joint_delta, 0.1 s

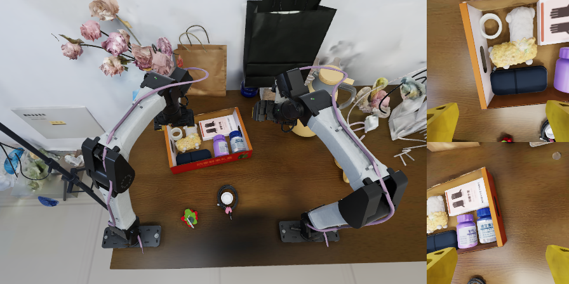R joints 21 84 84 -58 -1 24, 338 -180 252, 49 21 -85, 0 -97 -24, 79. L joints -29 109 109 -84 -6 -34, 339 143 207, 15 4 -99, 10 -99 -3, 79. Camera -133 6 919, 49 1 -87, -3 -100 -2

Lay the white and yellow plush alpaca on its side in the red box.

R500500500500500500501 L493478499511485490501
